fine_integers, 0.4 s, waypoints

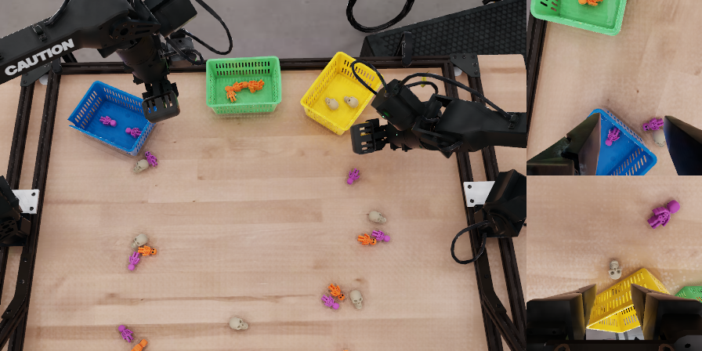R 180 -254 62, 45 26 -86, -24 96 16, 39. L 214 149 184, 9 -13 -99, -96 -26 -6, 35. Camera -271 -28 1006, 36 0 -93, -2 -100 -1
18003,-25377,6186,-2664,26196,2985,3937,21393,14901,18439,24495,-18797,2318,3503

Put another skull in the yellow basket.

20296,-23972,1905,-2427,26167,3002,4060,21405,14925,18443,24508,-18787,2322,3560
